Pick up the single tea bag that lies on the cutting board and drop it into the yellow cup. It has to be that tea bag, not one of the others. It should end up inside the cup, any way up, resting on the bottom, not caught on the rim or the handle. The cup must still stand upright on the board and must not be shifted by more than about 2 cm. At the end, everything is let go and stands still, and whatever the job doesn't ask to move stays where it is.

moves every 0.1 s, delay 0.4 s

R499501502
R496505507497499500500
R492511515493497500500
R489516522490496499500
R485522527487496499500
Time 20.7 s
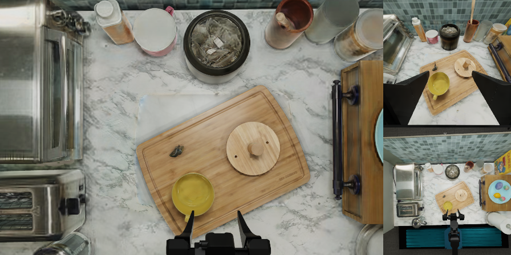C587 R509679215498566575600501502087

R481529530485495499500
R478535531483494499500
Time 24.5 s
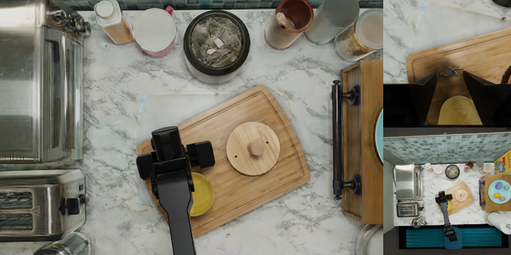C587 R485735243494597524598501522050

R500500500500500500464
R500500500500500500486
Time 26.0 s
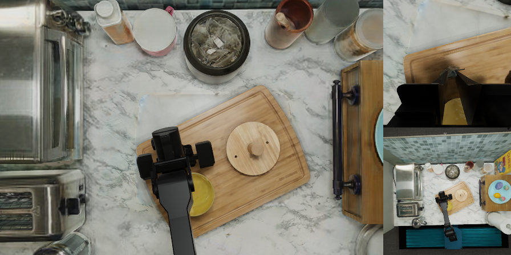C587 R485736243494597525597501522011

R504450490498500499491
R510457479
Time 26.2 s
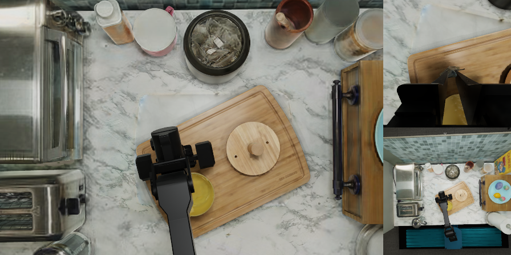C587 R485732243494597525597501522011

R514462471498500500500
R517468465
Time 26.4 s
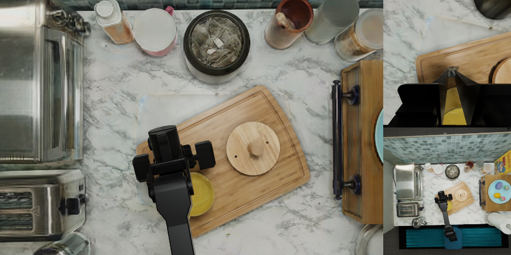C587 R485722243494597525597501522005

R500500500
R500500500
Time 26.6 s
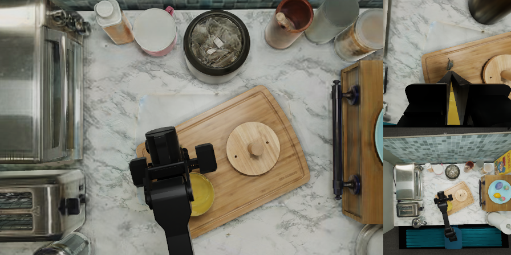C587 R486712240494597523597500522000

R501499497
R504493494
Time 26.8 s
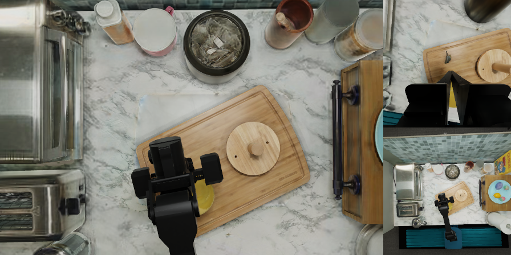C587 R489704234495597522598500522000

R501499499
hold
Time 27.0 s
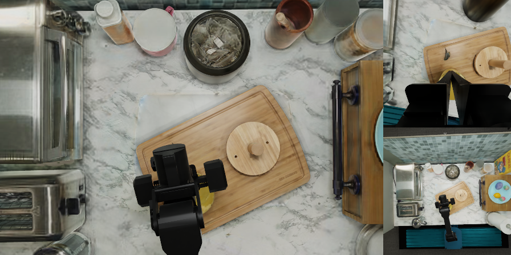C587 R489704234494597522597500523000

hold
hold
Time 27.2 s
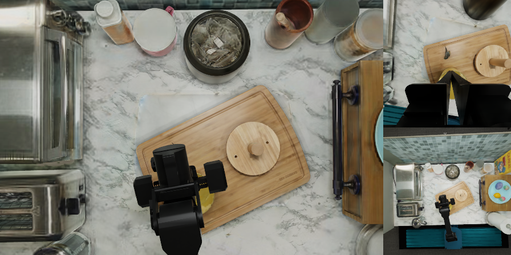C587 R490702232495597522598501522000

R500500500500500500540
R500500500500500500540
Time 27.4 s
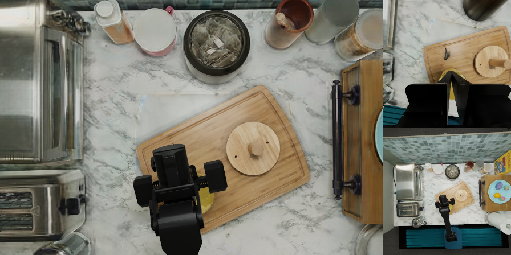C587 R490702233494597522598501522000

R500500500500500500540
R500500500500500500521
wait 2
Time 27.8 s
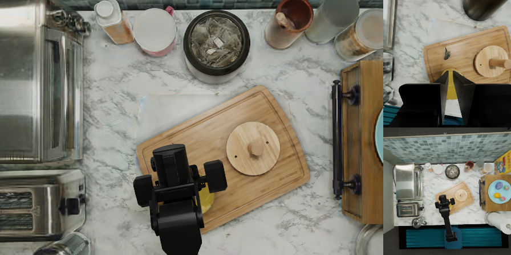C587 R490702233494597522598501522019

hold
hold
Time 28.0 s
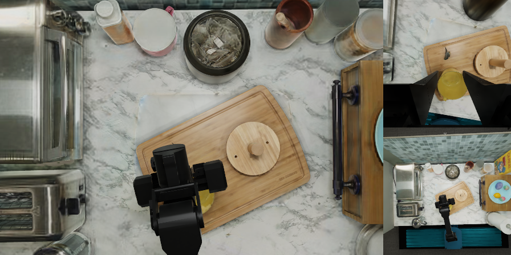C587 R490702233494597522598501522049

hold
hold
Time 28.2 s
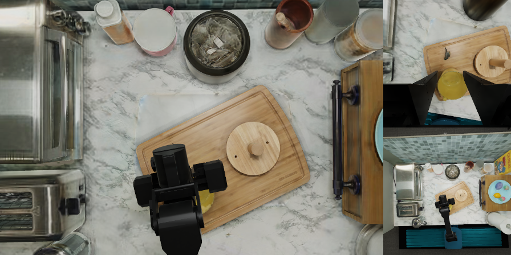C587 R490702233494597522598501522050

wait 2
R499506504499500500500
R496521513496501499500
R492538522493501498500
R490550525491500498500
R491549521491501498500
R494534513494501499500
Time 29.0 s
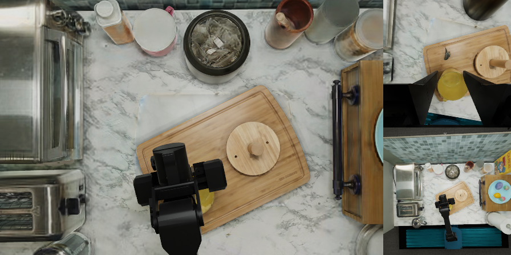C587 R490704234495598521597501522050

R498514505
R499502502
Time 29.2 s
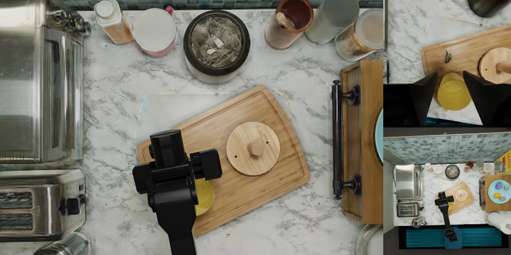C587 R488713238496599515598501522050

R500499501
hold
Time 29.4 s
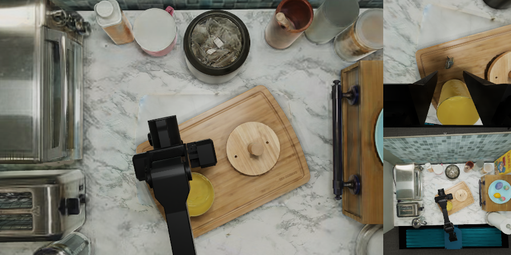C587 R486723242497600509598501522050

hold
hold
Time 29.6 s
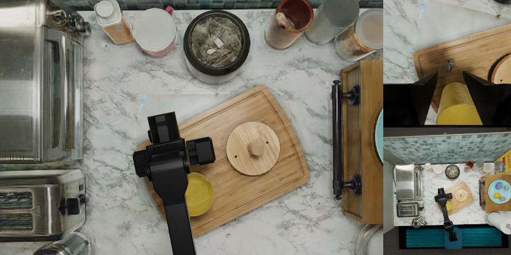C587 R486725242497600508598501521050

R501505500499503500500
R500511500499506500500
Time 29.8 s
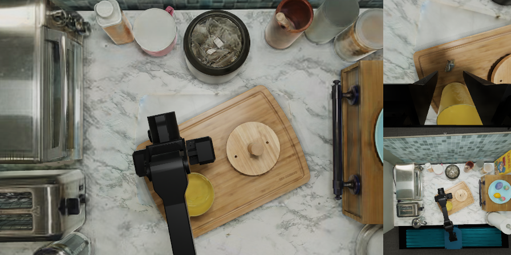C587 R486725242497600508598501521050

R499513499498508500500
R500509500499506500500
R500507500499505500500
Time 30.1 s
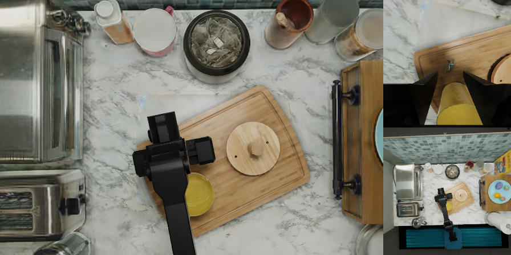C587 R486725242497600508598501521050

R500508500499505500500
R500508500499505499500
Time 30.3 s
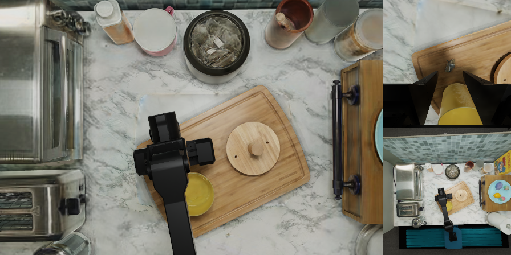C587 R486728242498600507599501516050

R500508500499505499500
R499508500499504500500
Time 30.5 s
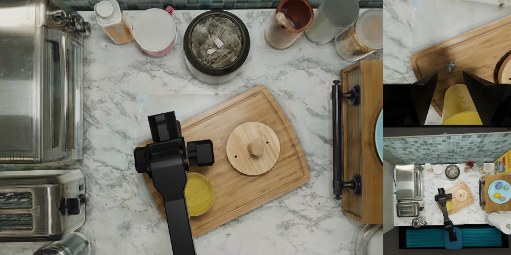C587 R486730242498600506599501512050

R500506500
R500504500
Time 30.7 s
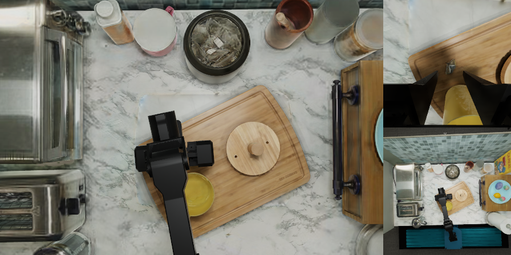C587 R486731242499600506600501508050

R501504500500501500500
R500505500
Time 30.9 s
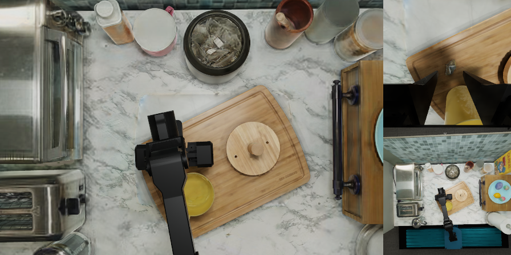C587 R486733242500600505600500505050

R500505501500502500500
R499504501
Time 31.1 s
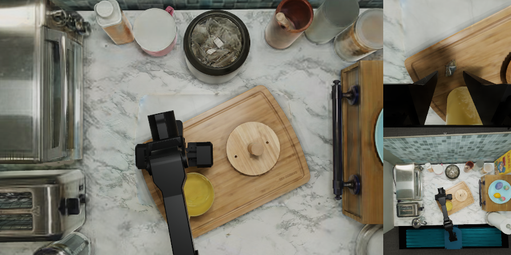C587 R486734242500600505600500504050

R499503501
R500505500499501500500
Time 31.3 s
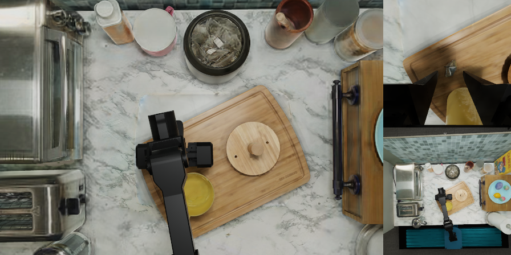C587 R486735242500600504600500504050

R500504500
R500504500
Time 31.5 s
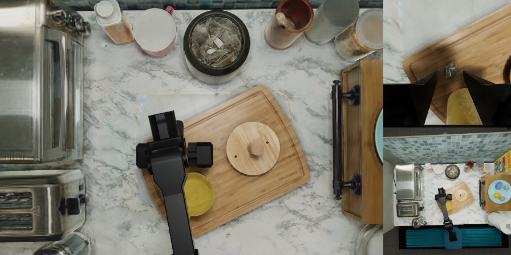C587 R486736242500600505600500502050

R501503500
R501504500
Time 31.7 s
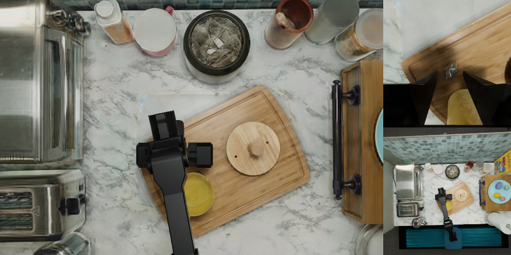C587 R486737242500600505600500501050

R500504500
R500503501
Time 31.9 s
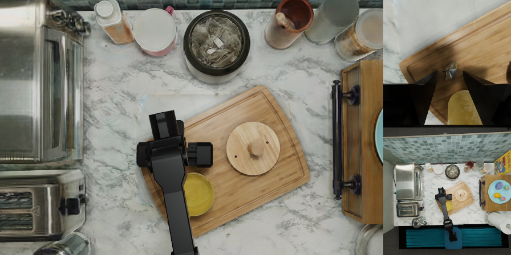C587 R486738242500600504600500501050

R500502501501500500460
R500501500500500500460
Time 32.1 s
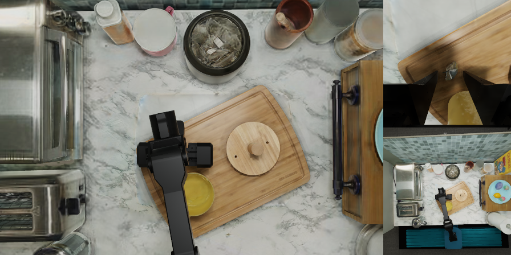C587 R486739242500600504600500501050

R500500500500500500464
R499498500500500500484
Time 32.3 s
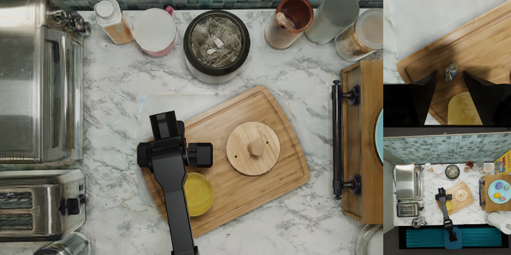C587 R486739242500600504600500501050

R500499500500500500486
R500500500500500500486
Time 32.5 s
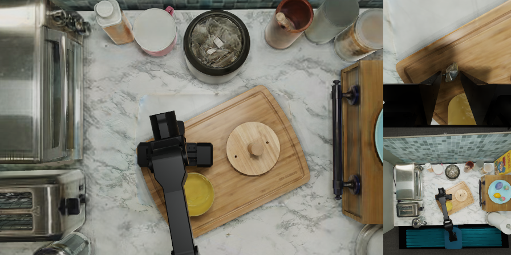C587 R486740242500600504600500501027

R499500500500500500486
hold
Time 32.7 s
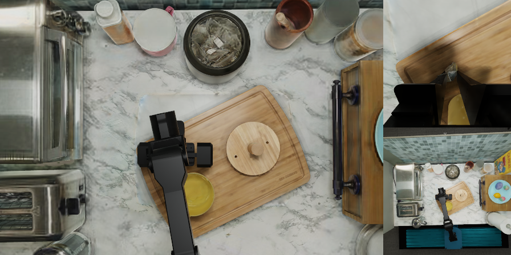C587 R486740242500600504600500501015

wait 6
R500490500
R501481501
R500465500503500501490
R501454499505500501490
R502449494507500501490
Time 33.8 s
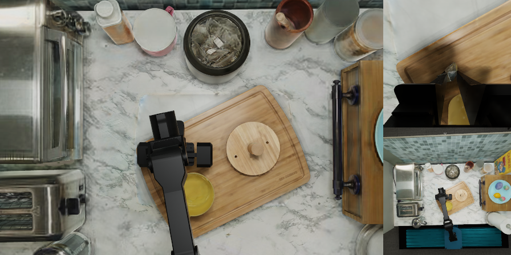C587 R486739242500600504600500501015

R505449489507500502490
R509457478505500501490
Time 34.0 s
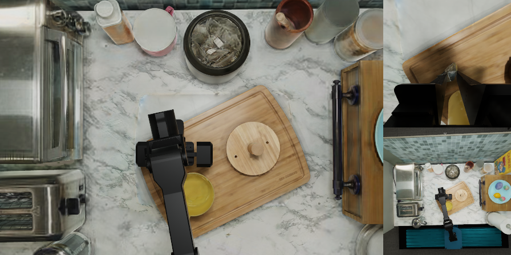C587 R486734242500600504600500501015

R513463470
R516468463
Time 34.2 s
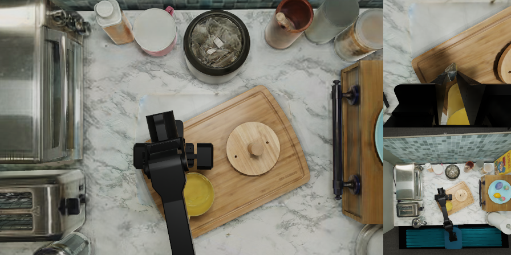C587 R486725242499600508600501501015

R516471462501500501490
R515476466502500501490
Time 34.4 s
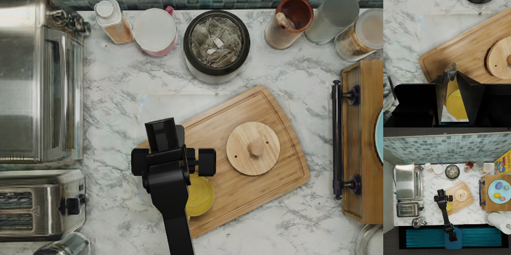C587 R487715240498599513600502500015

R512481471503499501490
R506490484
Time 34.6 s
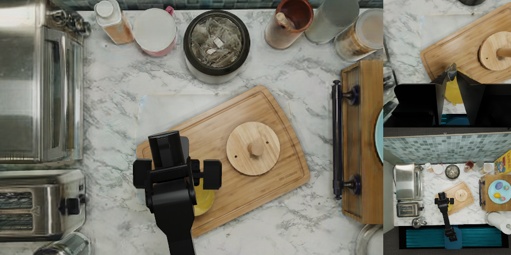C587 R490707233498599514600502500015

R502497495
hold
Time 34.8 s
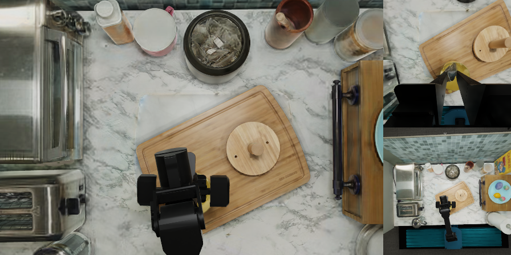C587 R493701226498599515600502500015

hold
hold
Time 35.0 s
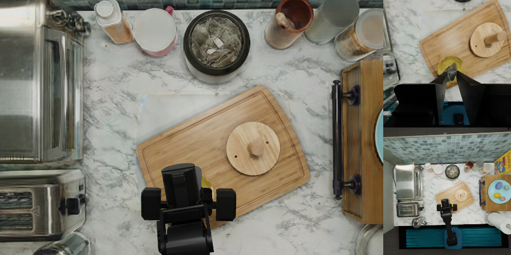C587 R495697221497598517600503501015

R500510501498500499490
R500535502494500499490
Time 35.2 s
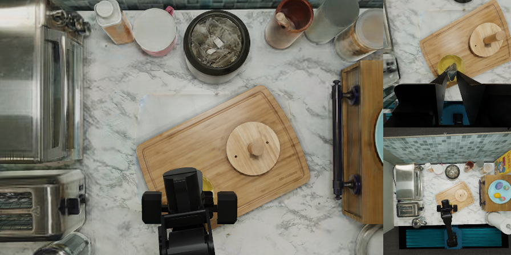C587 R496697220497598518600503501015

R501563500489500498490
R502578495487500498490
R503574488487500498490
R503551488491500499490
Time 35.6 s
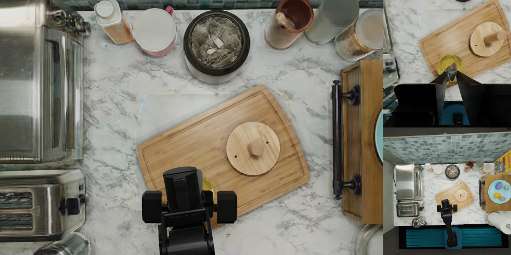C587 R496700220497599516600503501015

R501522494496500499490
R501503499
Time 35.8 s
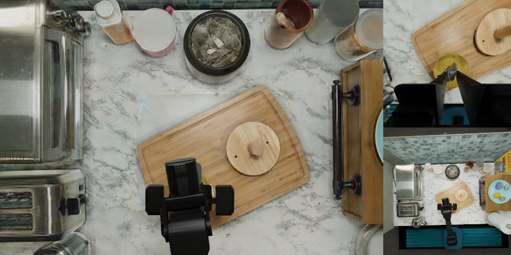C587 R496714220498600508600502501015

hold
hold
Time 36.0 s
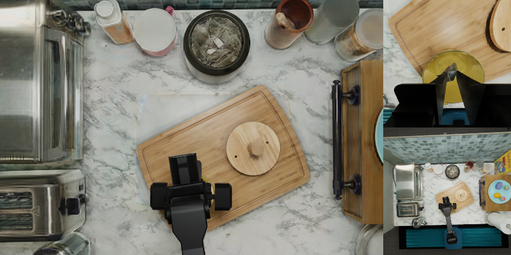C587 R496727217499600499600501501015

hold
hold
